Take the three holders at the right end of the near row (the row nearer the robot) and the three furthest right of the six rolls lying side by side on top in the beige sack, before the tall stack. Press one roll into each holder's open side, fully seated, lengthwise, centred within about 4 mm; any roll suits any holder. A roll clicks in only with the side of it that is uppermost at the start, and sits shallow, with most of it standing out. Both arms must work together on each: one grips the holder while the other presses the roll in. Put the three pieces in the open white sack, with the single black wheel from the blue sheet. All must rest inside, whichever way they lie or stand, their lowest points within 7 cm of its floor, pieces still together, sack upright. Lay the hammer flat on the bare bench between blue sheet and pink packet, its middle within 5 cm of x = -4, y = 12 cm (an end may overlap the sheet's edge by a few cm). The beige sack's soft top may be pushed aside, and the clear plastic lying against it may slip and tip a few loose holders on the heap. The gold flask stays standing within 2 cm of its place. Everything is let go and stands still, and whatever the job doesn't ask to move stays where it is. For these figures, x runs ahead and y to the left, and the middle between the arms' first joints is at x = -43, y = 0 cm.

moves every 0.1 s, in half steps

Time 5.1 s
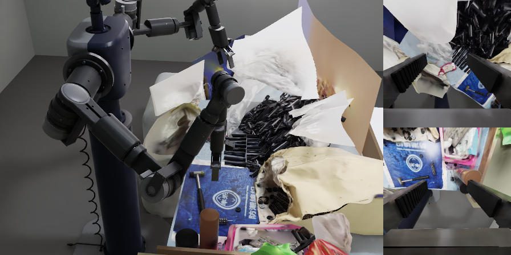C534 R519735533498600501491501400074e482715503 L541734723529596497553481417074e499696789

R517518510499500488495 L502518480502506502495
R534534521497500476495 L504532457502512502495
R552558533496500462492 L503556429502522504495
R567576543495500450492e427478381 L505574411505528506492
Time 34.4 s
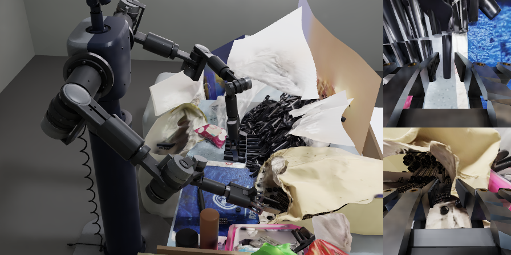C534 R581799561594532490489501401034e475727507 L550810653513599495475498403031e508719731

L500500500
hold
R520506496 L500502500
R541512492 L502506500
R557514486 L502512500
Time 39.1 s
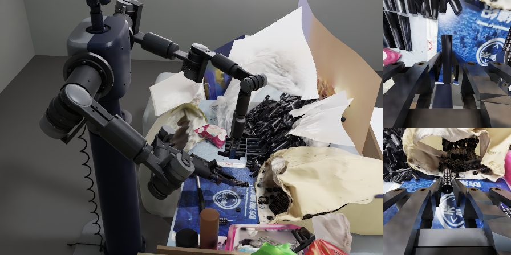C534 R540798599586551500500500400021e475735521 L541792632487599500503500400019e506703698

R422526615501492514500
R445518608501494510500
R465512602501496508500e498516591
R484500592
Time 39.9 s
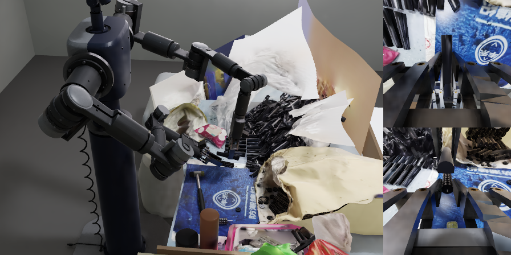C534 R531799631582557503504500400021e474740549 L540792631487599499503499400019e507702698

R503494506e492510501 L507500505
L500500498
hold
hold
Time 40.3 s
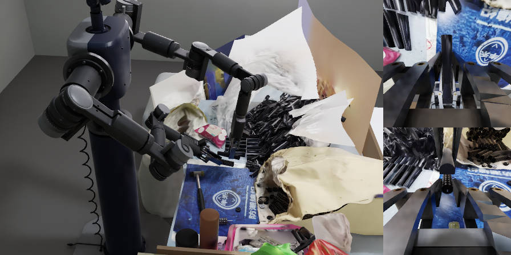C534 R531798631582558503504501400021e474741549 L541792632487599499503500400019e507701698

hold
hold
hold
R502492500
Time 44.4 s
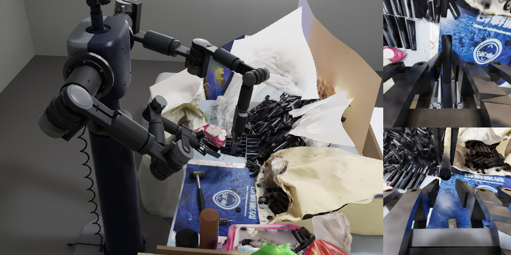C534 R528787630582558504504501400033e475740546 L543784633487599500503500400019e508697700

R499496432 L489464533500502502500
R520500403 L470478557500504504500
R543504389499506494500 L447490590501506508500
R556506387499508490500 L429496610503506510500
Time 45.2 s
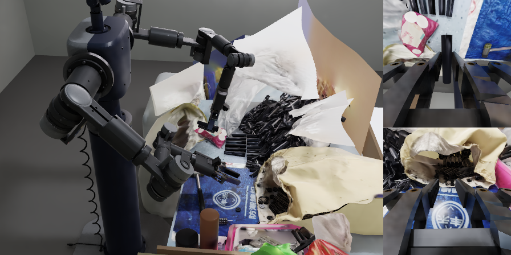C534 R546790592588547497496502400033e475732515 L519779668476597504494503400019e515701740

R590512398498510484500 L422500619503506512500
R591514414497508486500 L424502619503506512500
R603510447497508486500 L419514609503504510500
R612510474497504488500 L416526599503504508500
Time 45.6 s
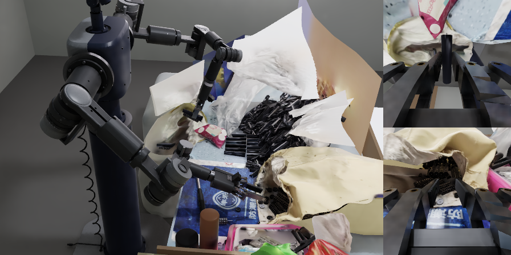C534 R570793573593536491490501401033e474730509 L500780694468594508489505401019e508708764

R588512491499502492500 L410550584503502506500
R560516500499502494500 L407568568
R534528500 L409582556
R514536501 L418592547e437566549
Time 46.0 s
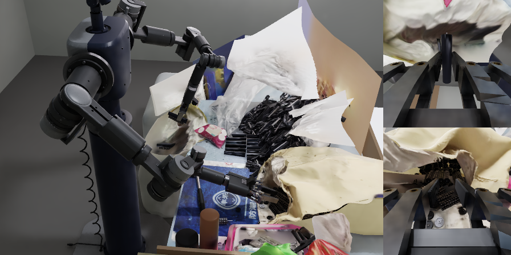C534 R582797573594531490489501401033e475732515 L482795707467594509488505401019e498717778

R504522502 L437600533500500500500e439566535
R500506500 L450604521
L461606516498500498500
L471612515
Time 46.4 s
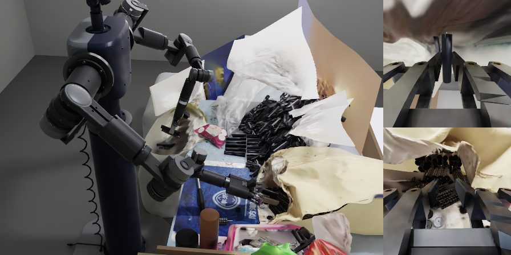C534 R582799573594531489489500401033e475733516 L474817711469595507488504401019e487728783

L475596515502500498500
L479578510502500498500e464538502
L486564505500500498500e468534501
L486554503498498498500
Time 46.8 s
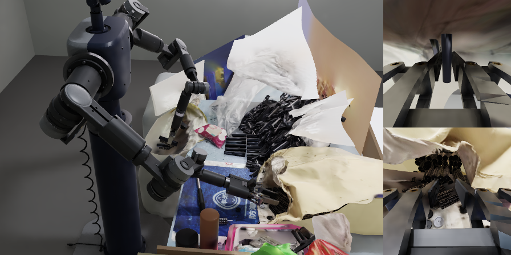C534 R582799573594531489489500401033e475733516 L471834713472596507489504401019e481735783

L490546505498500496500
L492540505
L494522503
L496506502
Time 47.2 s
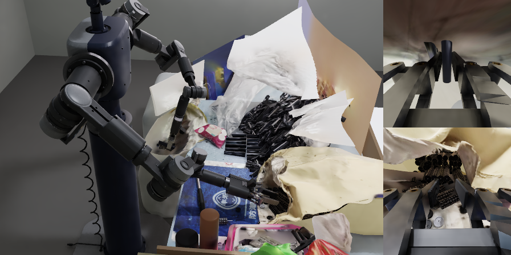C534 R582799573594531489489500401033e475733516 L471840713473596506489503401019e479737784

hold
hold
hold
R528500497500500500495 L500500500500500498514
R556498494500500500495 L500500500500500498514
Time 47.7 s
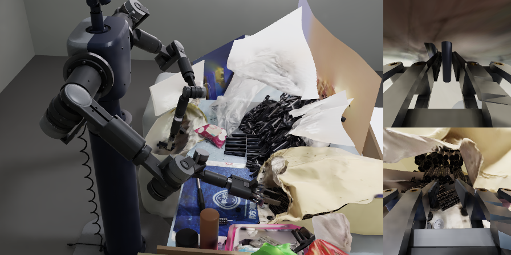C534 R586799573594532490489500401032e476732517 L471840713474596506489503401025e479737784

R577496488500500500495 L502474498500500504511
R589494487500500498492 L508448495
R595496486500502498495 L521418490502500504500
R593500488500502500492 L529396485502500504500
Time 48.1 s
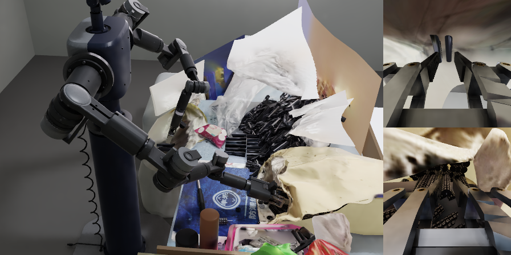C534 R604800570594532490489501401023e480730525 L471828713469595508489505401030e483734783

R579498490500500500492 L546382479500500502500e539472484
R565498489498502500495 L555376472e544470475
R530504497500502500494 L570386458
R500508502 L585398449497500492500
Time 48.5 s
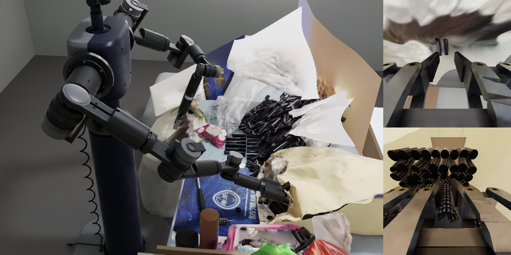C534 R615800569594532490489501401014e482728533 L482803707467594508489505401030e492727777

R490514503 L596410440497500488500
R490516499 L604420435496500484500
R488514497 L607442432494502483500
R488512499 L612460434494504481500
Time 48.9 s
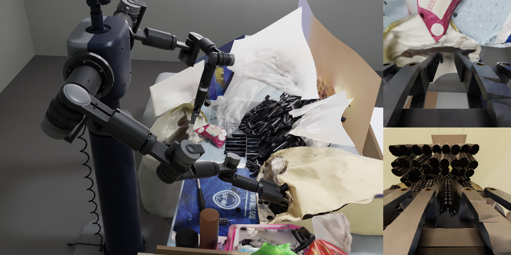C534 R613802570594531490489502401012e481730533 L503789694477597506488503401030e503718766

R488510499 L612484440495504476500
R484508502 L612502440493506475500
R480504500 L613516442493506473500
R476504501 L615526444493506473500
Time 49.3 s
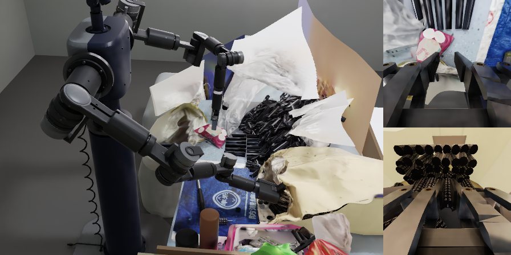C534 R610802570595531490489502401012e480731531 L528790681496600501484500401030e508713756

R476504501e488514479 L609530444493506475500
R476502501e486514481 L609532444493506473500
R482498500 L575538448496504482500
R492490499 L545546449499502490500
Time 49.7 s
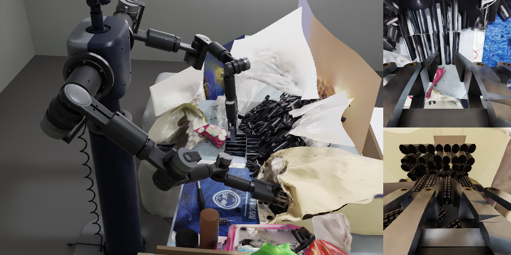C534 R605802571595531491490502401012e479732527 L549797670512599496481499402031e510714748

R494484499 L524542457
R494478499 L508536465
R498486498 L504518481
R500496500 L499504494
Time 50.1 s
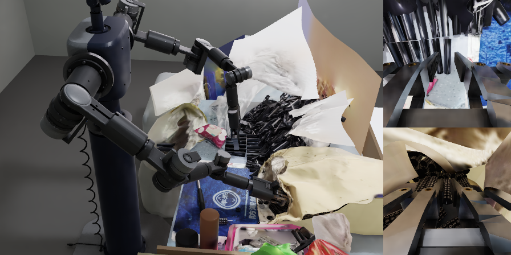C534 R604800571594532491490502401012e479732525 L551803664513599496480499402031e510716741

R500498500
hold
R486502503498500500525 L500514498
R471504507498500498524 L497528492
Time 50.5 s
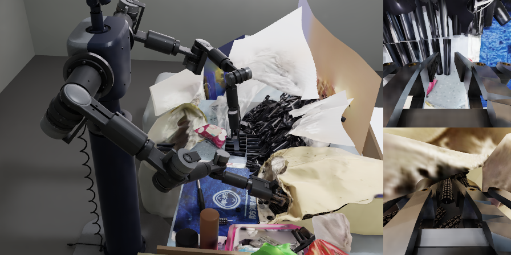C534 R602799572595531490489501401025e479732525 L551805663514599496480499402031e510716741

R475512509500498500517 L495532490500502500500
R484520504 L495528492
R494510499 L498522496
R498504500 L498516498
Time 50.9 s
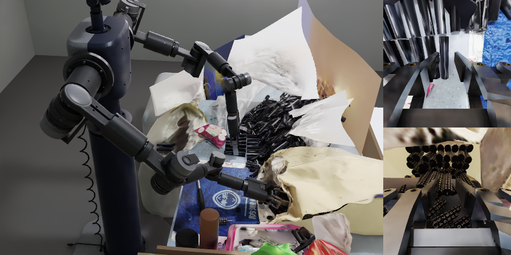C534 R599802572594532491490501401034e477733524 L551810662514599496479499402031e509719739

L498510500
L500508500
L500506500
L500502498
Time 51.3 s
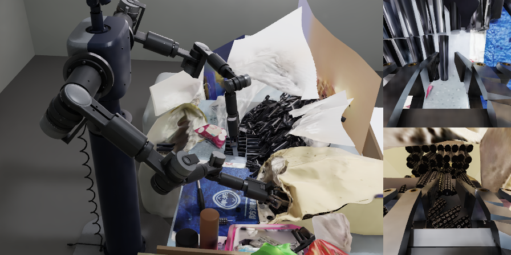C534 R599802572594532491490501401034e477733524 L550811662514599496479499402031e508719739

L499500492
L497500486
L496500482
L496500482
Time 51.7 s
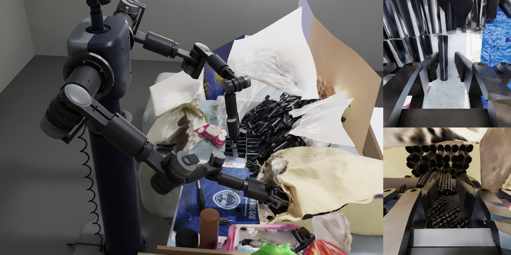C534 R599802572594532491490501401034e477733524 L550812659514599496479499402032e508719737

L500496496
L503494512
L503496512
L500498504
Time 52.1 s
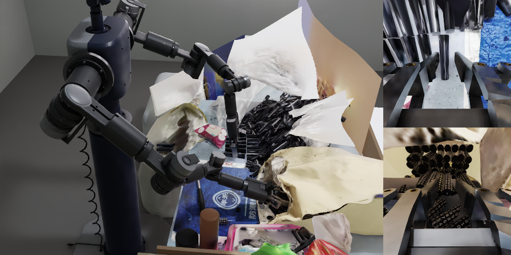C534 R599802572594532491490501401034e477733524 L550811659514599496478499402032e508719737

hold
hold
hold
R510488497500504500492
R521478494500508500492
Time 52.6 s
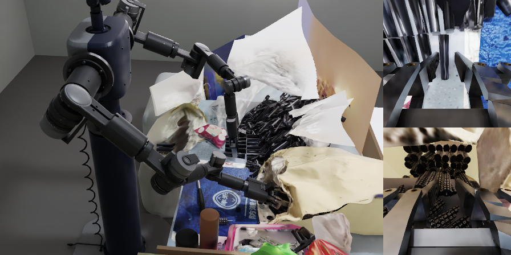C534 R600801571594532489488500401030e478733525 L549811659514599496478499402032e508719737

R535482492500506498483
R546486495500504498485
R548496493500502500490
R546498495
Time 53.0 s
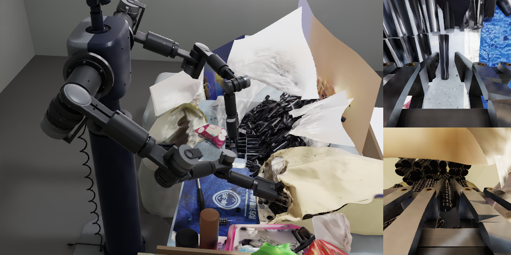C534 R609800569594532486485501401012e480731530 L549811659514599496478499402032e508719737

R520506498
R496510502
R490514501
R490514499
